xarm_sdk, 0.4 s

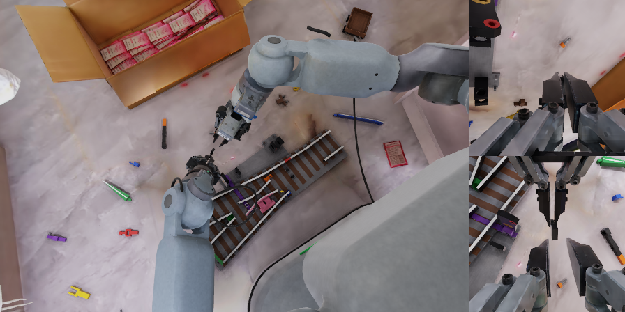R 395 93 213, -5 52 -85, 84 48 24, 18. L 386 130 158, 42 -37 -83, 88 40 26, 5. Camera 151 199 1089, 21 -14 -97, -55 -84 0
right.set_servo_cartesian([395.2, 92.8, 212.7, 164.0, -27.5, 127.2])
right.set_gripper_position(150)
left.set_servo_cartesian([385.9, 130.3, 158.3, 162.5, 29.6, 105.6])
left.set_gripper_position(44)

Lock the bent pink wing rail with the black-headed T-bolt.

right.set_servo_cartesian([395.4, 92.6, 212.1, 164.1, -27.6, 126.9])
right.set_gripper_position(155)
left.set_servo_cartesian([385.2, 126.1, 164.4, 163.9, 31.0, 111.0])
left.set_gripper_position(0)
